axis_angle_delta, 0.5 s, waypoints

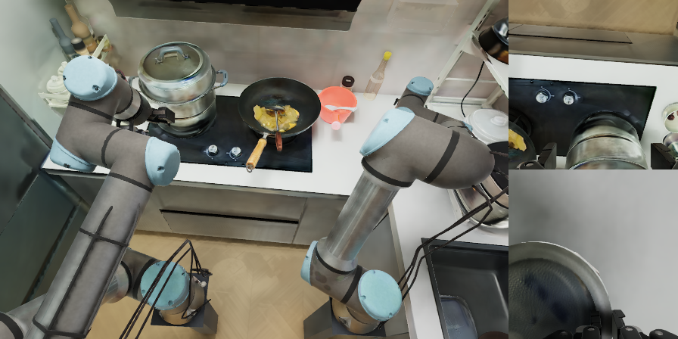R 612 -469 73, 0 0 -100, -42 91 0, 14. L 373 343 424, 47 1 -88, -2 100 -1, 87. Camera -162 49 1031, 55 1 -84, 4 -100 1

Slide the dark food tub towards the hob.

right position: -7.8 3.9 0.0; rotation: -0.01 0.02 -1.00 9.1; gripper: 0.0
